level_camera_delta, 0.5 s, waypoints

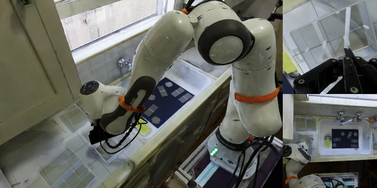R -166 772 442, 3 100 1, -93 4 -36, 1. Camera 868, 0 73 69, 100 0 0

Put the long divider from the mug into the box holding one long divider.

R486506496499454500499
